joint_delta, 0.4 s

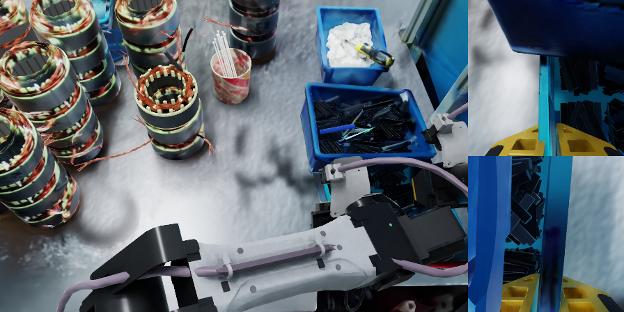R joints -35 80 58 -55 -19 -38, 259 -347 119, 37 15 -92, 12 -99 -11, 7. L joints -74 125 105 -58 -43 -75, 232 -188 117, 70 3 -71, 8 -100 3, 4. Camera -15 -21 715, 50 -2 -86, -4 -100 0

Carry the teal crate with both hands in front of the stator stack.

R550403429506495574493 L491385345551501490496
